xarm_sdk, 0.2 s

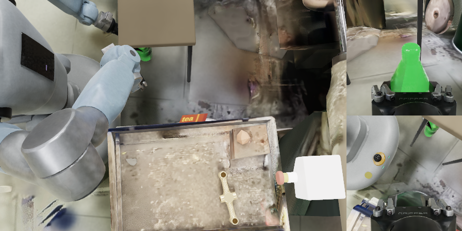R 304 -24 593, 1 0 -100, 87 50 1, 51. L 312 329 171, 79 -29 -54, -36 -93 -1, 74. Camera 421 -296 1656, 1 18 -98, 100 -5 0
right.set_servo_cartesian([304.2, -23.6, 593.2, 179.7, 0.1, 119.9])
right.set_gripper_position(420)
left.set_servo_cartesian([311.8, 329.4, 171.2, -178.9, -57.2, -21.8])
left.set_gripper_position(603)

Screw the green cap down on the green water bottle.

right.set_servo_cartesian([304.3, -23.6, 593.2, 179.7, 0.1, 119.9])
right.set_gripper_position(427)
left.set_servo_cartesian([323.3, 334.1, 165.1, -178.5, -57.3, -21.8])
left.set_gripper_position(269)
